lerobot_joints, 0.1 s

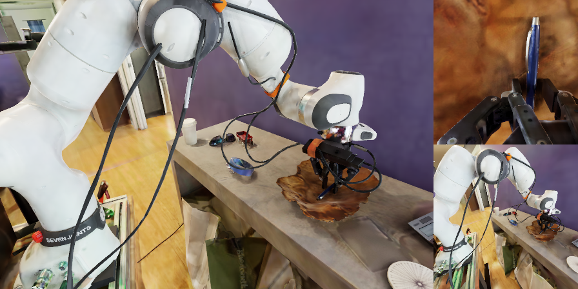R joints -15 46 15 -90 -16 134 -15, 689 -28 24, -2 0 -100, -38 92 0, 31. Camera 210 -505 498, 24 87 -44, 94 -31 -10
{"j1.pos": -15.2, "j2.pos": 46.4, "j3.pos": 15.5, "j4.pos": -89.6, "j5.pos": -16.0, "j6.pos": 134.4, "j7.pos": -15.2, "grip.pos": 35}

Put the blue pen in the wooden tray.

{"j1.pos": -15.5, "j2.pos": 44.6, "j3.pos": 15.9, "j4.pos": -90.1, "j5.pos": -15.5, "j6.pos": 133.0, "j7.pos": -15.5, "grip.pos": 50}
